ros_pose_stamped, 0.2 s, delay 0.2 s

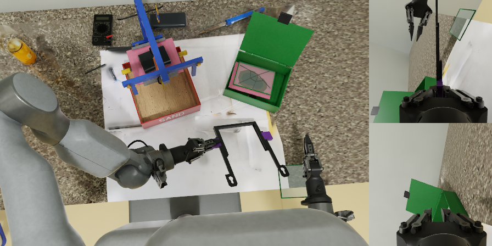R 274 -375 153, 98 -7 -19, -20 -20 -96, 22. L 292 -118 102, 26 -91 -31, -40 19 -90, 11. Camera 129 1 1044, 24 -2 -97, -7 -100 0
right_pose: {position: {x: 0.2736, y: -0.3751, z: 0.1529}, orientation: {x: -0.581, y: 0.505, z: -0.510, w: 0.384}}
right_gripper: {position: 0.0217}
left_pose: {position: {x: 0.2925, y: -0.1183, z: 0.1018}, orientation: {x: 0.245, y: -0.771, z: 0.587, w: 0.019}}
left_gripper: {position: 0.0110}

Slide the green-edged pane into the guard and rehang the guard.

right_pose: {position: {x: 0.2114, y: -0.3802, z: 0.1202}, orientation: {x: -0.589, y: 0.497, z: -0.503, w: 0.391}}
right_gripper: {position: 0.0224}
left_pose: {position: {x: 0.2925, y: -0.1184, z: 0.1019}, orientation: {x: 0.246, y: -0.771, z: 0.587, w: 0.019}}
left_gripper: {position: 0.0000}
